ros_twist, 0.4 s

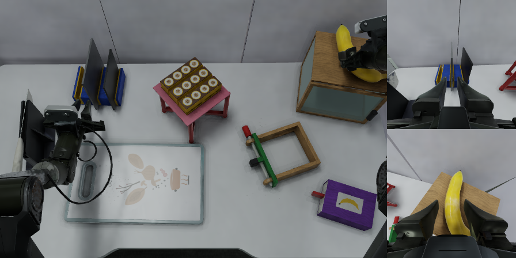R 572 -377 212, 62 19 -76, 31 -95 1, 53. L 468 319 124, 95 -3 -31, -4 -100 -1, 22. Camera 5 4 999, 41 2 -91, 2 -100 -2

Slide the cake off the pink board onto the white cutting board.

right_twist: {linear: {x: -0.011, y: 0.056, z: 0.050}, angular: {x: -0.25, y: -0.18, z: 0.17}}
right_gripper: {position: 0.054}
left_twist: {linear: {x: 0.000, y: 0.000, z: 0.000}, angular: {x: 0.00, y: 0.00, z: 0.00}}
left_gripper: {position: 0.023}
